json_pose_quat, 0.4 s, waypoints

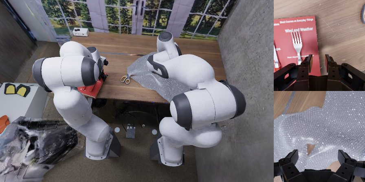R 479 -168 247, 22 -16 -96, -89 -43 -14, 80. L 424 303 84, 0 0 -100, -32 -95 0, 28. Camera -197 -14 1095, 47 3 -88, 7 -100 1
{"right": {"position": [0.479, -0.168, 0.247], "rotation": [0.005, 0.835, -0.532, 0.138], "gripper": 0.080}, "left": {"position": [0.424, 0.303, 0.084], "rotation": [0.001, 0.987, -0.161, -0.001], "gripper": 0.028}}

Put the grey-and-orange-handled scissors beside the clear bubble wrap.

{"right": {"position": [0.479, -0.168, 0.246], "rotation": [0.005, 0.836, -0.532, 0.139], "gripper": 0.081}, "left": {"position": [0.449, 0.249, 0.081], "rotation": [0.000, 0.982, -0.190, 0.000]}}
